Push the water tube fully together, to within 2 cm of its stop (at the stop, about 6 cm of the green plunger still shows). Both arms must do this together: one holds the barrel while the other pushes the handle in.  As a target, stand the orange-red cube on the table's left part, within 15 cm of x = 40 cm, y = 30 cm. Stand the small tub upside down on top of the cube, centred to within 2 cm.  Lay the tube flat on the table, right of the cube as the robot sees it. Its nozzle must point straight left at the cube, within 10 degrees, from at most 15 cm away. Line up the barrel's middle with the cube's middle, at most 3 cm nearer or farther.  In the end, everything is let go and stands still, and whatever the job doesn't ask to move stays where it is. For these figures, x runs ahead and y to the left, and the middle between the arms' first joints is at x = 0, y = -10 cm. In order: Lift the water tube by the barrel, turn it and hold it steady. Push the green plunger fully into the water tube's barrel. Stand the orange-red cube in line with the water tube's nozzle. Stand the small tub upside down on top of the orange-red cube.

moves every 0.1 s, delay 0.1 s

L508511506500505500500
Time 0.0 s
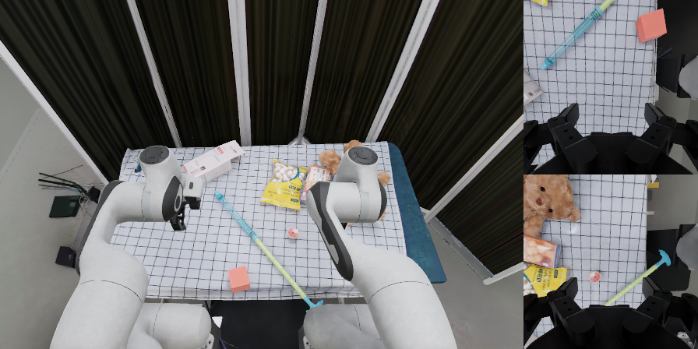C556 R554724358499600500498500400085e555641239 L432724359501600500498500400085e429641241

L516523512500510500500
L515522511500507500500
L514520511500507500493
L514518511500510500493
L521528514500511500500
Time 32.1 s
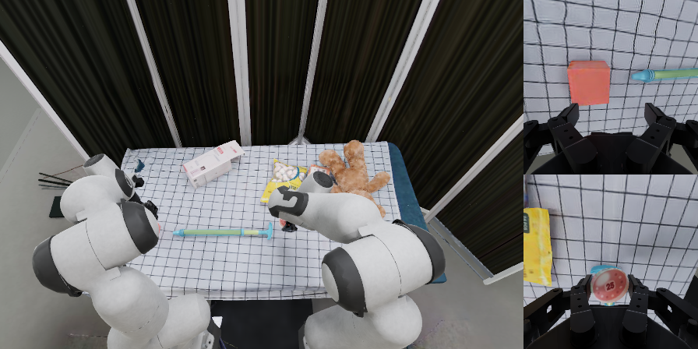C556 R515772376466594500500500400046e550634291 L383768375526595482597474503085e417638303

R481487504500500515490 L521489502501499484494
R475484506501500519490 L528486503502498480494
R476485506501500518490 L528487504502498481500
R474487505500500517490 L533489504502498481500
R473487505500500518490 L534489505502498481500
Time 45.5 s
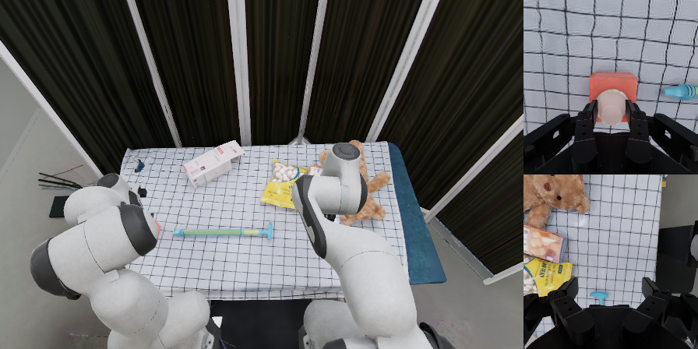C556 R548731366500600500501500400084e545637250 L375780375500600500600500501036e416638301

L501502500
L500501500500500500530
L500500500500500500530
L500499500500500500530
L500499500500500500522
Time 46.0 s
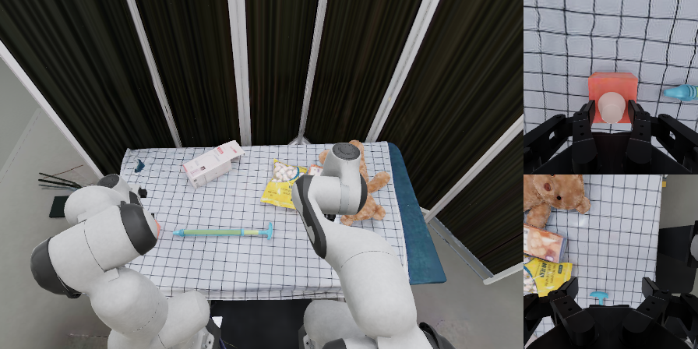C556 R548731366500600500501500400084e545637250 L375780375500600500600500501052e416638302

L501499500500500500514
L501499500500500500505
hold
hold
L501486500
L500473499
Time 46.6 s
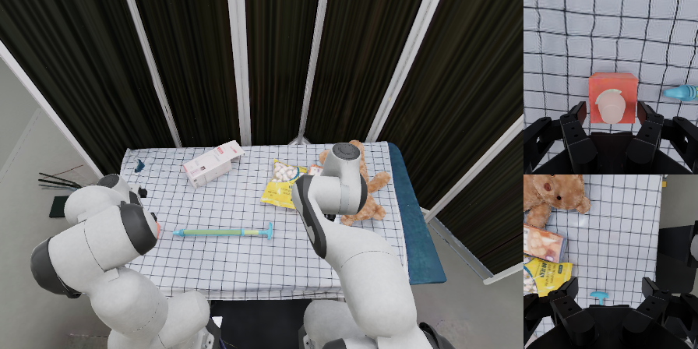C556 R548731366500600500501500400084e545637250 L375779375500600500600500501066e418637299

L500456495500500500509
L500451491500500501509
L500450488499500501513
L500452487499500500507
L499463490499500500507
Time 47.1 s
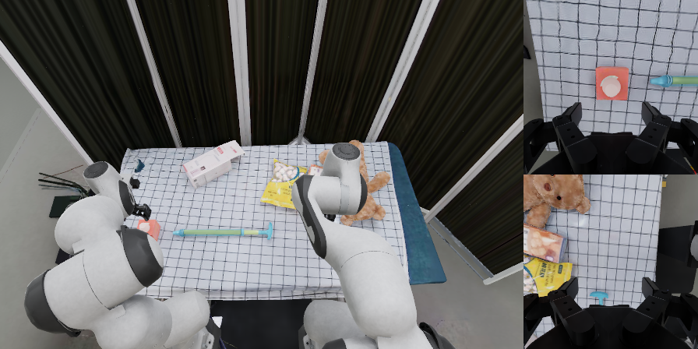C556 R548731366500600500501500400084e545637250 L375757372500600500600500501079e424633285

L499472492
L500489496
L500497498
hold
hold
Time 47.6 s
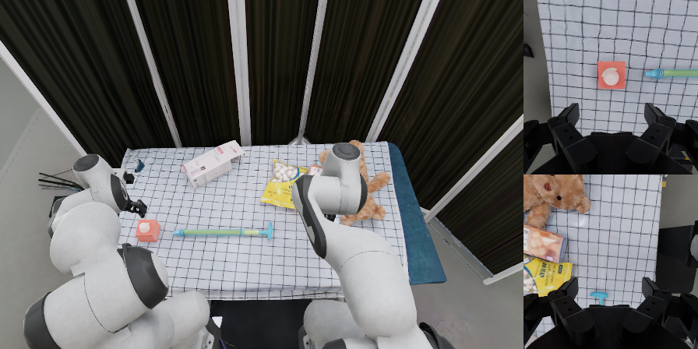C556 R548731366500600500501500400084e545637250 L376748370500600500600500500084e428633276

hold
hold
hold
hold
hold
hold
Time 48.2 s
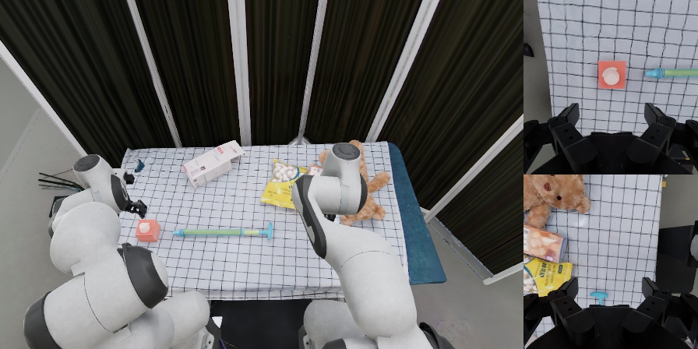C556 R548731366500600500501500400084e545637250 L375748370500600500600500501084e428633277

hold
hold
hold
hold
hold
